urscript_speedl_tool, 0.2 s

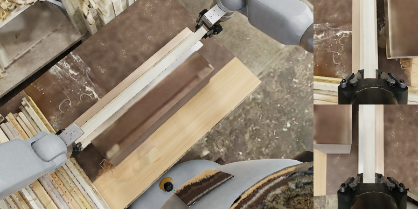R 155 1123 561, -24 97 6, -66 -20 73, 31. L -267 1125 178, 2 96 27, 65 19 -73, 31. Camera 1246, 0 97 26, 100 0 0

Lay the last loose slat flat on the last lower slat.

speedl(in_tool([-0.009, -0.013, 0.056, -0.01, 0.00, 0.00]), a=5) # right
rq_move(255) # right
speedl(in_tool([-0.010, 0.015, 0.057, 0.00, 0.00, 0.00]), a=5) # left
rq_move(255) # left
